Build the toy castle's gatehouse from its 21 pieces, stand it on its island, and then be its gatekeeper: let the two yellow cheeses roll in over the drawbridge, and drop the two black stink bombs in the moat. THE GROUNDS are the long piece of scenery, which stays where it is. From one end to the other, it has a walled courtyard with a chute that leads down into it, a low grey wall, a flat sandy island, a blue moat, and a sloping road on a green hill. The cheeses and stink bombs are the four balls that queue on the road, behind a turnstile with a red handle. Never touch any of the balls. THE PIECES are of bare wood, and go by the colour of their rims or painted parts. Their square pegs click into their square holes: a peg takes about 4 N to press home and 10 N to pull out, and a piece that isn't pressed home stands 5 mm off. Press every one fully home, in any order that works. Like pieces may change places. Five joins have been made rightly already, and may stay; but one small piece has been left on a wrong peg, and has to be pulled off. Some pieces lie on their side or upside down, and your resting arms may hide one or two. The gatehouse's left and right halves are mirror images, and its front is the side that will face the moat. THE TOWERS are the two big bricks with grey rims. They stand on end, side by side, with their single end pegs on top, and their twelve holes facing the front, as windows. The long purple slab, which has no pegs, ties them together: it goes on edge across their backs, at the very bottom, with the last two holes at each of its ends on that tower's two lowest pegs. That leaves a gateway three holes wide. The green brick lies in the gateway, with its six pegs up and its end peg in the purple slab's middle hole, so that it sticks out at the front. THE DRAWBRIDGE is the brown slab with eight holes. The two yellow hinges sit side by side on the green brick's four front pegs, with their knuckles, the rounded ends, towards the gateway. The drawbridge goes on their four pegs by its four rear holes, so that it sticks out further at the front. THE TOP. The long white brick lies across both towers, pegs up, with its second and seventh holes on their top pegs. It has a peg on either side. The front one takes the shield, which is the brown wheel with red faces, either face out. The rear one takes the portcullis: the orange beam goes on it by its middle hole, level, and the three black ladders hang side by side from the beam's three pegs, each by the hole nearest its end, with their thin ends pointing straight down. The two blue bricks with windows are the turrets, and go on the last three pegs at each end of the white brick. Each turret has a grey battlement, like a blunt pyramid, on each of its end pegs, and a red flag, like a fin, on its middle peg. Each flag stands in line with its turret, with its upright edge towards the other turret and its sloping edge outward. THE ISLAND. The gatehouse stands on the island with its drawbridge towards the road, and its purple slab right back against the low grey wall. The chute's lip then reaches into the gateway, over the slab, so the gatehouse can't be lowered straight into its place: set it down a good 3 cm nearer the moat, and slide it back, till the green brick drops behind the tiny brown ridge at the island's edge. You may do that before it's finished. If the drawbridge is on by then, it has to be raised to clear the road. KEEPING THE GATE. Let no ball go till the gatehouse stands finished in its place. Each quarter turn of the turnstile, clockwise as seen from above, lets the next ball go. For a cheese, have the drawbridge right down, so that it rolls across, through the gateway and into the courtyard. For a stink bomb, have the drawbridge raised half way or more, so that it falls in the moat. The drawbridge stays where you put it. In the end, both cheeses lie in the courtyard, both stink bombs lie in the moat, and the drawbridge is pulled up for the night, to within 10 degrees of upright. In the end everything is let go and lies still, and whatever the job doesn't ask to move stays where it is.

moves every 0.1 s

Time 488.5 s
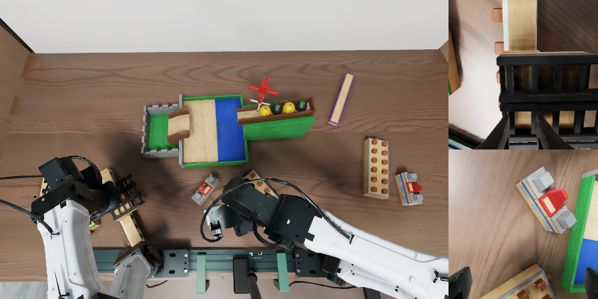C570 R499669280457587524475463590077 L417677282490598514585501552019

L500503499
L500505499
L500506499
L501508499
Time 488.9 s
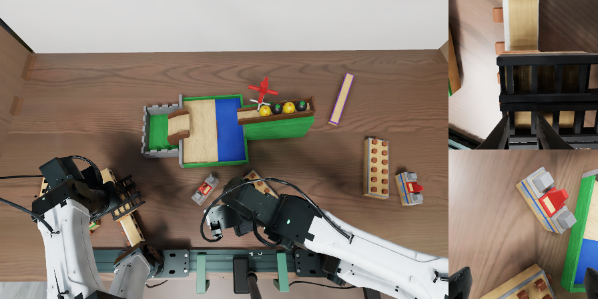C570 R499669280457587524475463590077 L416677281490599514585502552019

L501507499
L501505499
L501504499
L501504499
L501504499
L501503499
L501503499
L501503499
L501504499
L501503499
L501503499
L501503499
L501503499
L501503499
L501503499
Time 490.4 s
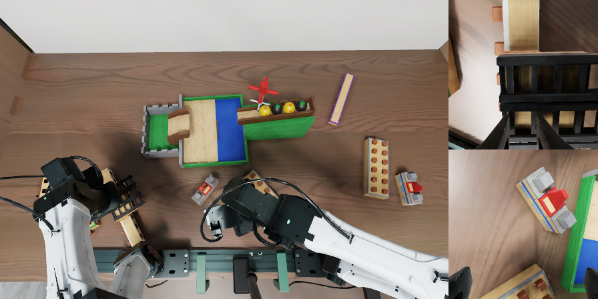C570 R499669280457587524475463590077 L416678282490599513585502552019

L501503499
L501502499
L501506499
L502510499
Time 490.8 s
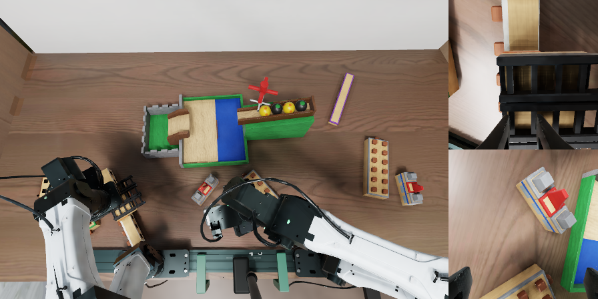C570 R499669280457587524475463590077 L416679282490599513585502552019

L503512496498500499490
L505512494497500498490
L506514493496500497490
L506515492496500497490
